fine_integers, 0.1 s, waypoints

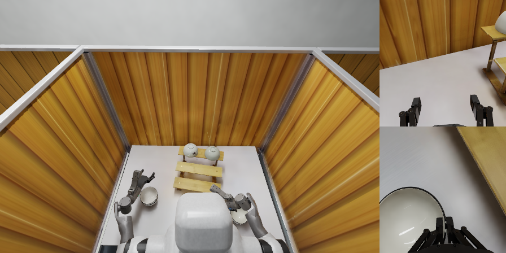R 306 -74 74, 19 65 -73, 86 -47 -19, 6. L 471 329 189, 93 -26 -26, -28 -96 0, 72. Camera -94 50 1219, 69 0 -72, 1 -100 0
30570,-7351,7381,-22122,-12135,-7002,554,47114,32871,18862,23467,-3332,17987,7240

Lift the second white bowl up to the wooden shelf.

30606,-7385,7821,-22147,-12089,-6940,0,47114,32871,18862,23467,-3332,17987,7240
